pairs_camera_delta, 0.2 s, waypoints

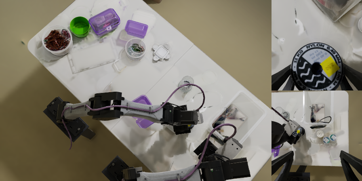R 291 229 1047, 29 -11 95, 73 67 -14, 90. L 230 140 1336, 47 16 87, 11 96 -24, 72. Camera 1379, 0 -25 -97

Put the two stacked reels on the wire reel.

R: position x=+0 y=+0 z=+0 | L: position x=+5 y=+4 z=+4 rotation rx=+0.1 ry=+0.6 rz=-0.5 grip=-16
